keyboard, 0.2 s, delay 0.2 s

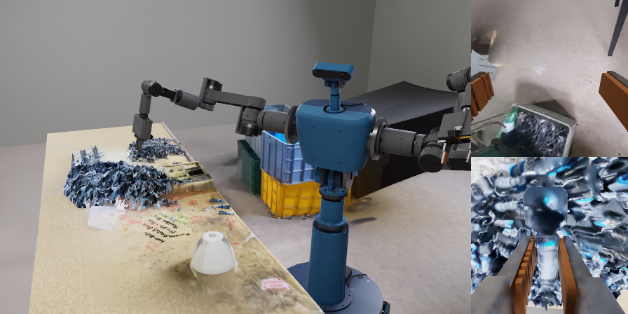R -439 668 1931, -19 98 -10, 48 0 -88, 14. L 638 454 1218, -36 74 -56, -51 35 78, 68. Base. Camera 815, 0 34 94, 100 0 0

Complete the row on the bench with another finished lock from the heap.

R> x10
